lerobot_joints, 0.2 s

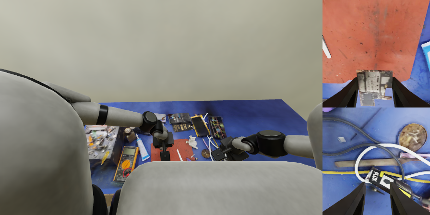R joints -29 93 -75 -139 -33 25 -47, 266 -257 102, 0 -1 -100, 94 35 0, 30. L joints -58 40 -95 -108 -48 -9 -57, 327 55 78, 0 -1 -100, -10 100 -1, 42. Torso joints 705. Base. Camera 65 61 659, 69 1 -72, 0 -100 -1
{"right_j1.pos": -29.2, "right_j2.pos": 93.1, "right_j3.pos": -74.6, "right_j4.pos": -139.1, "right_j5.pos": -32.8, "right_j6.pos": 24.9, "right_j7.pos": -46.5, "right_grip.pos": 33, "left_j1.pos": -57.7, "left_j2.pos": 40.3, "left_j3.pos": -94.8, "left_j4.pos": -107.9, "left_j5.pos": -47.9, "left_j6.pos": -9.0, "left_j7.pos": -56.6, "left_grip.pos": 47, "t1.pos": 704.7, "forward.pos": 0.0, "left.pos": 0.0, "turn_left.pos": 0.0}

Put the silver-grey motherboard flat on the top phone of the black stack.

{"right_j1.pos": -29.4, "right_j2.pos": 93.0, "right_j3.pos": -75.4, "right_j4.pos": -139.1, "right_j5.pos": -39.4, "right_j6.pos": 20.3, "right_j7.pos": -47.8, "right_grip.pos": 33, "left_j1.pos": -56.8, "left_j2.pos": 41.6, "left_j3.pos": -92.4, "left_j4.pos": -107.3, "left_j5.pos": -43.9, "left_j6.pos": -4.6, "left_j7.pos": -57.6, "left_grip.pos": 35, "t1.pos": 704.7, "forward.pos": -0.2, "left.pos": 0.1, "turn_left.pos": 0.0}
